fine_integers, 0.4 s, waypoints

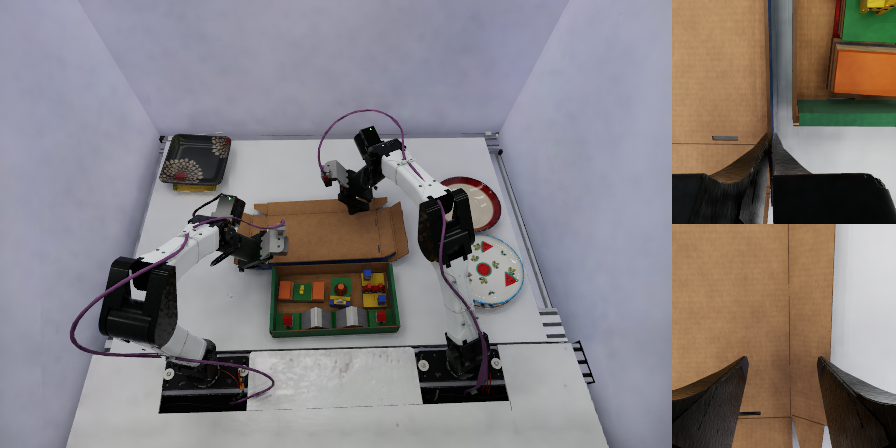R 441 -59 66, 1 57 -82, 100 1 2, 54. L 266 173 44, 5 -61 -79, -100 -2 -5, 2. Camera -158 4 953, 51 -2 -86, -3 -100 1
44133,-5862,6573,-18668,-18891,-6065,5369,26584,17298,4357,18601,-18522,6874,247

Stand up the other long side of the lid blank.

45155,-5118,8945,-18206,-19160,-7278,5386,25565,17409,4215,18600,-18251,6413,0
